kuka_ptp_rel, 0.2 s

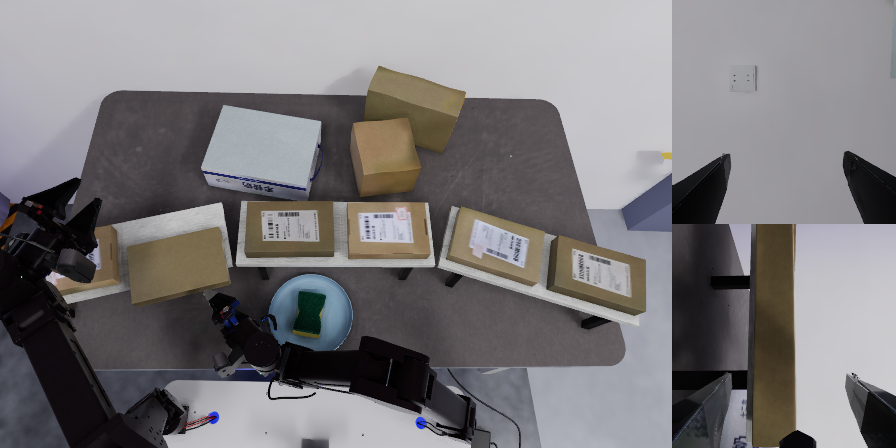R joints 75 125 65 57 29 -89, 228 220 140, 69 73 -4, 5 1 100, 73. L joints 41 68 59 12 64 89, 346 403 369, 93 -38 0, 0 0 -100, 72. Camera -13 0 1041, 42 -4 -91, 0 -100 4

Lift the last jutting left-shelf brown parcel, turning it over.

R: PTP_REL {A1 -0.32, A2 0.79, A3 1.21, A4 -0.48, A5 -0.32, A6 0.01}
R: GRIP(73.3)
L: PTP_REL {A1 0.00, A2 0.00, A3 0.03, A4 -0.05, A5 0.03, A6 0.01}
L: GRIP(70.9)
